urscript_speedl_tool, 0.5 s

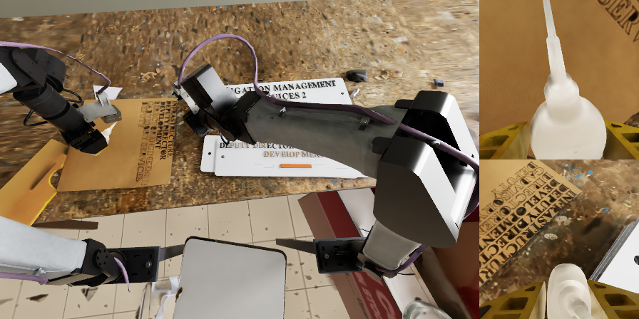R -117 447 306, -53 69 49, 67 -1 74, 26. L -392 474 240, -2 100 -6, 70 -3 -71, 50. Camera 557, 1 93 37, 100 -1 0

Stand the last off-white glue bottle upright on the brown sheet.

speedl(in_tool([-0.087, 0.201, -0.174, -0.41, 0.00, 0.34]), a=5) # right
rq_move(200) # right
speedl(in_tool([0.079, 0.055, 0.006, -0.03, 0.75, 0.07]), a=5) # left
rq_move(136) # left
